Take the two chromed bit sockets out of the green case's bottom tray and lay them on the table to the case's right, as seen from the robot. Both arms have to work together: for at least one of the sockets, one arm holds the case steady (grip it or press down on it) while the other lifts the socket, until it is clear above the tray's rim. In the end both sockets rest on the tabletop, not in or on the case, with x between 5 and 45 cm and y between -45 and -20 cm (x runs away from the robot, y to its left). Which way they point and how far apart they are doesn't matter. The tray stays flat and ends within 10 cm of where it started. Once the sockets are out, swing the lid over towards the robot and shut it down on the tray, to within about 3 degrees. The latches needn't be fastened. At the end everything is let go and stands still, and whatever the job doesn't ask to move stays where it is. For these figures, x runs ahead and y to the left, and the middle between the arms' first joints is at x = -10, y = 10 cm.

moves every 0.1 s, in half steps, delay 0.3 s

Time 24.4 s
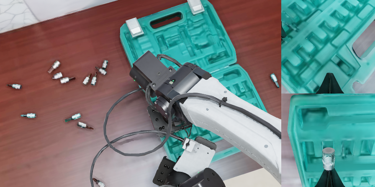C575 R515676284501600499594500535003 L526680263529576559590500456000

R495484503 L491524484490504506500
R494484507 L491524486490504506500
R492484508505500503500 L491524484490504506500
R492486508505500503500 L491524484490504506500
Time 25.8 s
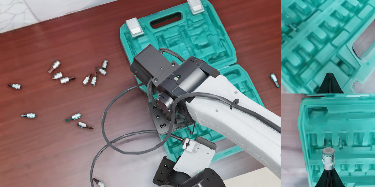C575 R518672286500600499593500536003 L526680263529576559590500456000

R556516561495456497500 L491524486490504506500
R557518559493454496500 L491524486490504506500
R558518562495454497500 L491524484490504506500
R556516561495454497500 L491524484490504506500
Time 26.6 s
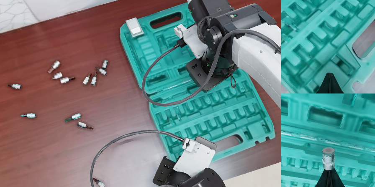C575 R536671308499600502581500558003 L526680263529576559590500456000

R559520558493456496500 L491524486490504506500
R558522555491456496500 L491524484490504506500
R559522556491456496500 L491524484490504506500
R560524554491456496500 L491524484490504506500
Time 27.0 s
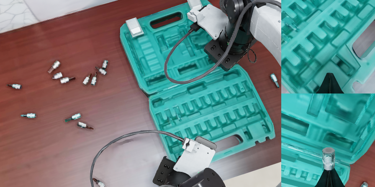C575 R546670321499600502569499572003 L526680263529576559590500456000

R560526552490458498500 L491524484490504506500
R561530550488458497500 L491524484490504506500
R559536550488458497500 L491524484490504506500
R555540547488458497500 L491524484490504506500
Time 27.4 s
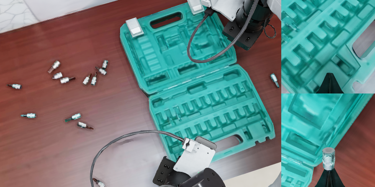C575 R556670332500600504556497583003 L526680263529576559590500456000

R538538525486468499500 L491524486490504506500
R523554507486470499500 L491524486490504506500
R511566494486472499500 L491524484490504506500
R510574494488474499500 L491524484490504506500
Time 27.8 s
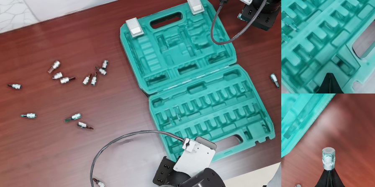C575 R564671342500600504544496590003 L526680263529576559590500456000

R507578495488478499500 L491524484490504506500
R507576497490480500500 L491524486490504506500
R509568498490484500500 L491524484490504506500
R509562496492486500500 L491524484490504506500
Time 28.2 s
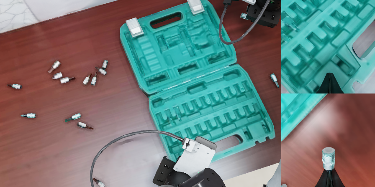C575 R566675343501600502533498594003 L526680263529576559590500456000

R508556493490490500500 L491524486490504506500
R506556491490492500500 L491524484490504506500
R505558489490494500500 L491524484490504506500
R505560489490496500500 L491524484490504506500
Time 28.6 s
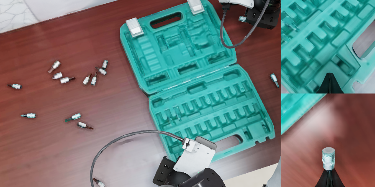C575 R567679344501600503527497596003 L526680263529576559590500456000

R505558487490496500500 L491524486490504506500
R505552487490496500500 L491524484490504506500
R505548487490496500500 L491524484490504506500
R505546487490498500500 L491524484490504506500
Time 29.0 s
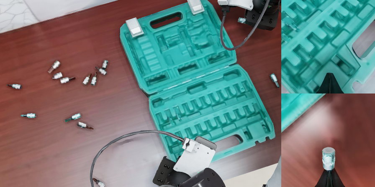C575 R567681345501600503526497596003 L526680263529576559590500456000

R503546484488498499500 L491524484490504506500
R503544484488498499500 L491524486490504506500
R503540484490498500500 L491524484490504506500
R503524488494498501500 L491524484490504506500
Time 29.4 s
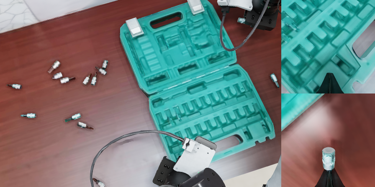C575 R567682345501600503526497596003 L526680263529576559590500456000

R503506497 L491524486490504506500
R501496504 L491524486490504506500
R499496504 L491524484490504506500
R497496503 L491524484490504506500
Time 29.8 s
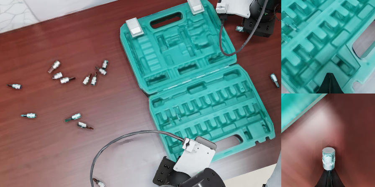C575 R567688342501600498525502597003 L526680263529576559590500456000

R497496503 L491524484490504506500
R497496503 L491524486490504506500
R497496503 L491524484490504506500
R497496503 L491524484490504506500
R499496504 L491524484490504506500
R498496502 L491524486490504506500
L491524484490504506500
L491524484490504506500
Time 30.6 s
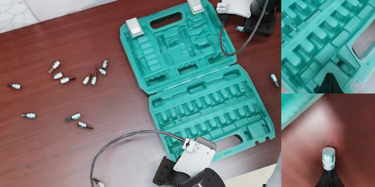C575 R568688343501600498525501597003 L526680263529576559590500456000

L491524484490504506500
R500500498500500500516 L491524484490504506500
R500500498500500500516 L491524484490504506500
R500500498500500500511 L491524484490504506500
R498500498 L491524486490504506500
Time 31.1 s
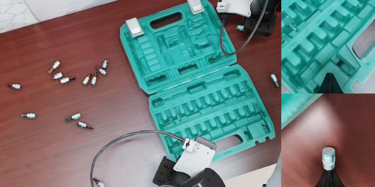C575 R568687343501600499525501597007 L526680263529576559590500456000

L491524484490504506500
L491524484490504506500
R500480498 L491524484490504506500
R500460498 L491524484490504506500
R485420503503486507505 L491524486490504506500
R470384508509472514505 L491524484490504506500
R443402510511464517506 L491524484490504506500
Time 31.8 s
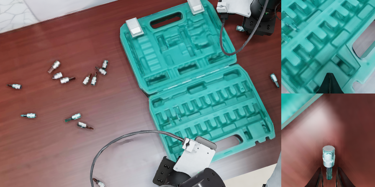C575 R568687343501600498525502597018 L526680263529576559590500456000

R419432505510462519500 L491524484490504506500
R399460505508462518500 L491524484490504506500
R417474504507472516500 L491524484490504506500
R422476512509474514505 L491524486490504506500
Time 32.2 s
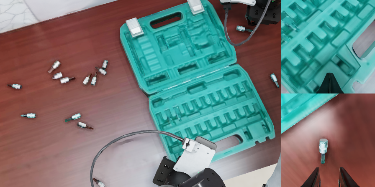C575 R563676346495600502513498599025 L526680263529576559590500456000

R423482516511474515505 L491524484490504506500
R413486522513472517500 L491524484490504506500
R428490519509476514500 L491524486490504506500
R420496521509474514500 L491524484490504506500
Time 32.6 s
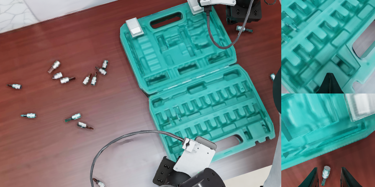C575 R550674346489599503499497600030 L526680263529576559590500456000

R417504523509474516500 L491524484490504506500
R413512522507472516500 L491524486490504506500
R425512516505476513500 L491524484490504506500
R431510516505478513508 L491524484490504506500
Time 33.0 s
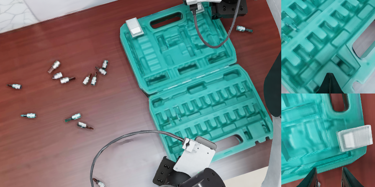C575 R539672348482598506487491599030 L526680263529576559590500456000

R442506514506482511508 L491524484490504506500
R447506517506484511500 L491524484490504506500
R450506514506484511500 L491524484490504506500
R457506511504486509500 L491524484490504506500
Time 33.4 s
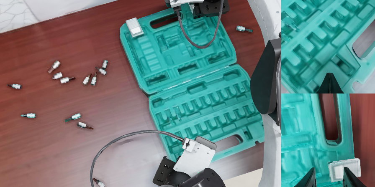C575 R529673350477597506476488596037 L526680263529576559590500456000

R463506510502488509500 L491524486490504506500
R467506511503490507500 L491524484490504506500
R470508506503490507500 L491524484490504506500
R471508502501490506500 L491524484490504506500
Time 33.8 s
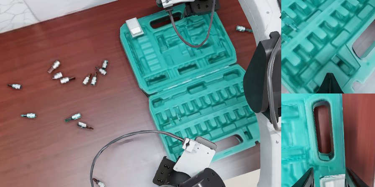C575 R523673352473596507471485595037 L526680263529576559590500456000

R469508503501490506500 L491524484490504506500
R472508504501492506500 L491524486490504506500
R479508502499494506500 L491524484490504506500
R485508501499496504500 L491524484490504506500
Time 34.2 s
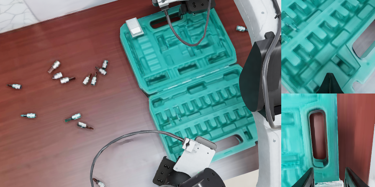C575 R521673352472596508468483593037 L526680263529576559590500456000

R487506501 L491524484490504506500
R489508502 L491524486490504506500
R489506502 L491524486490504506500
R489506502 L491524486490504506500
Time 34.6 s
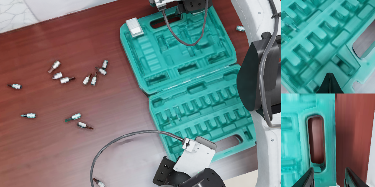C575 R519674353471595507467483593037 L526680263529576559590500456000

R492504500 L491524484490504506500
R494500499 L491524484490504506500
R498498500 L491524484490504506500
R500500502 L491524486490504506500
L491524484490504506500
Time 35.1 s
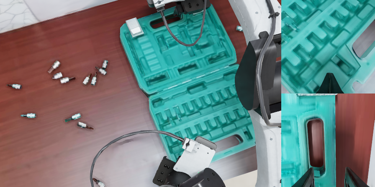C575 R518675353470595507466483592037 L526680263529576559590500456000

L491524484490504506500
L491524484490504506500
R498516502 L491524484490504506500
R494530501498498502500 L491524484490504506500
R492540498 L491524486490504506500
R493540494 L491524484490504506500
R493538494 L491524484490504506500
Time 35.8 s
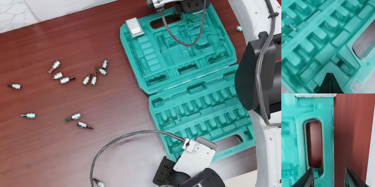C575 R518675354469595508466481592037 L526680263529576559590500456000

R493532496 L491524484490504506500
R493530496 L491524484490504506500
R495532495 L491524484490504506500
R495532495 L491524486490504506500
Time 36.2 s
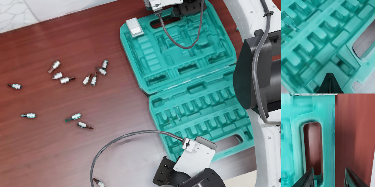C575 R517679354468595507465482592037 L526680263529576559590500456000

R495532497 L491524486490504506500
R497526495 L491524484490504506500
R497520493 L491524484490504506500
R500516492 L491524484490504506500
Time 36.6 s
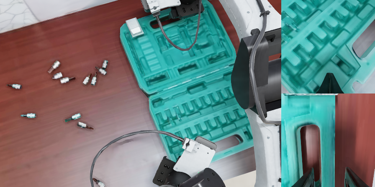C575 R515682354468595507465481592037 L526680263529576559590500456000

R502514492 L491524484490504506500
R502514490 L491524486490504506500
R502514490 L491524486490504506500
R502512492 L491524484490504506500
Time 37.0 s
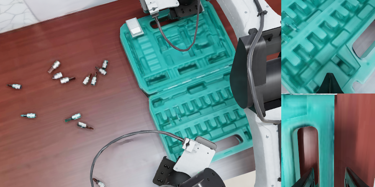C575 R515683354468594507464481591037 L526680263529576559590500456000

R501506496 L491524484490504506500
L491524484490504506500
L491524486490504506500
L491524486490504506500
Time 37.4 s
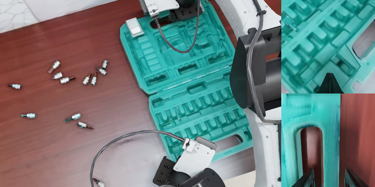C575 R515684353469595506464482592037 L526680263529576559590500456000

L491524484490504506500
L491524484490504506500
L491524484490504506500
L491524484490504506500
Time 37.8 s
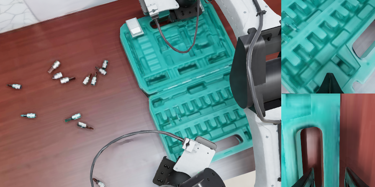C575 R515684353469595506465483592037 L526680263529576559590500456000

R500500500500500500495 L491524486490504506500
R500500498500500500495 L491524484490504506500
R500500498500500500490 L491524484490504506500
R500500500500500500490 L491524484490504506500
R499494504502500500490 L491524484490504506500
R499494504502500500490 L491524486490504506500
R500494500500500500490 L491524484490504506500
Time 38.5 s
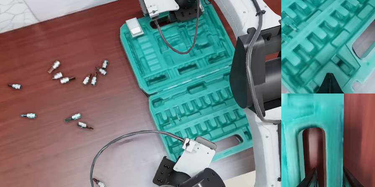C575 R515685353469595505465484592025 L526680263529576559590500456000

R500496498500500500490 L491524484490504506500
R500496498500500500495 L491524484490504506500
R500496498500500500495 L491524486490504506500
R500472502511500505495 L491524486490504506500
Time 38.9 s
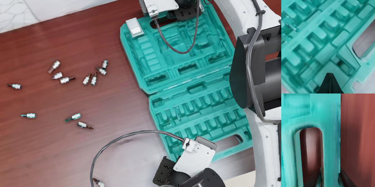C575 R515685353468595506465483592020 L526680263529576559590500456000

R499448504523500507505 L491524484490504506500
R500414500538500512500 L491524484490504506500
R501382496548500516500 L491524484490504506500
R505364485553498520500 L491524486490504506500
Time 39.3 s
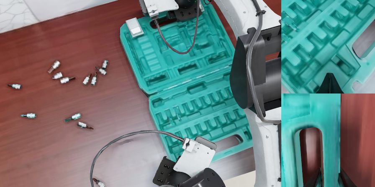C575 R515685354468594509466480592020 L526680263529576559590500456000

R508358473553498520500 L491524486490504506500
R513364460553498520500 L491524486490504506500
R517374450551498521500 L491524486490502506500
R521388441551496521505 L491524486490502506500
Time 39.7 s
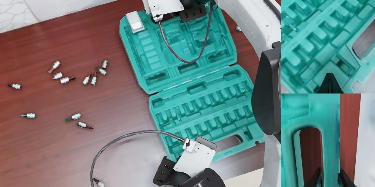C575 R516669352461586532470455584019 L526680263529576559590500456000

R523398433551496521500 L491524486490504506500
R522408425551496519508 L491524486490504506500
R524416419551496519500 L491524486490502506500
R525430415547496520514 L491524486490502506500
